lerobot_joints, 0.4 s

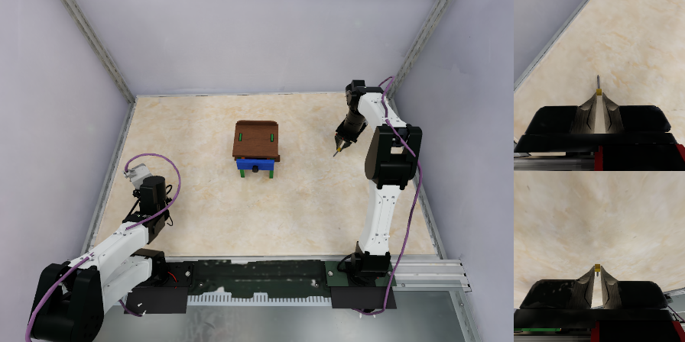R joints -2 129 110 -65 4 39, 438 -309 52, 8 -7 -99, -65 -76 0, 10. L joints -9 57 12 8 -36 -23, 255 355 51, 72 48 -51, 55 -83 -1, 10. Camera -108 -19 862, 48 3 -88, 0 -100 -3
{"right_j1.pos": -1.7, "right_j2.pos": 129.4, "right_j3.pos": 110.3, "right_j4.pos": -64.7, "right_j5.pos": 4.3, "right_j6.pos": 38.6, "right_grip.pos": 12, "left_j1.pos": -8.9, "left_j2.pos": 56.8, "left_j3.pos": 11.7, "left_j4.pos": 7.5, "left_j5.pos": -35.8, "left_j6.pos": -23.5, "left_grip.pos": 12}

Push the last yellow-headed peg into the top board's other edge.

{"right_j1.pos": -1.7, "right_j2.pos": 129.4, "right_j3.pos": 110.3, "right_j4.pos": -64.7, "right_j5.pos": 4.3, "right_j6.pos": 38.6, "right_grip.pos": 0, "left_j1.pos": -9.2, "left_j2.pos": 56.5, "left_j3.pos": 12.9, "left_j4.pos": 5.6, "left_j5.pos": -36.1, "left_j6.pos": -23.7, "left_grip.pos": 0}
